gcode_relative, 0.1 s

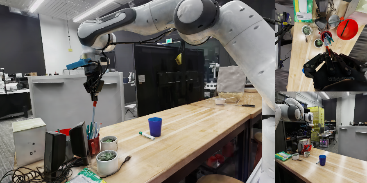R 644 253 251, -14 6 -99, 96 25 -12, 11. Camera -26 547 358, 76 -64 -12, -65 -76 -4

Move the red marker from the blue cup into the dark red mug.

G91 G1 X-3.3 Y4.6 Z-14.7 A0.0 B0.0 C0.0 S0.4
